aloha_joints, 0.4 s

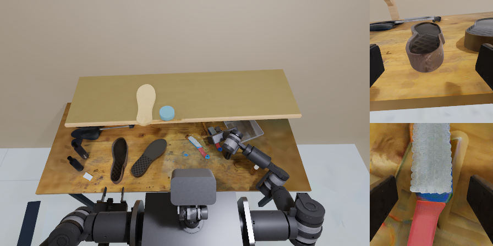R joints 146 -86 30 73 33 -76 -148, 553 -175 28, 47 20 -86, 40 -91 1, 64. L joints -36 -42 150 -114 120 85 -119, 225 380 46, 99 1 -13, 0 -100 -8, 81. Camera -117 23 1190, 55 -1 -83, -1 -100 0
[-0.635, -0.738, 2.622, -1.989, 2.086, 1.490, -2.075, 0.94, 2.557, -1.508, 0.521, 1.266, 0.572, -1.323, -2.582, 0.74]

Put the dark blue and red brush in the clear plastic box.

[-0.635, -0.738, 2.622, -1.989, 2.086, 1.490, -2.075, 0.95, 2.555, -1.521, 0.511, 1.218, 0.574, -1.292, -2.594, 0.00]
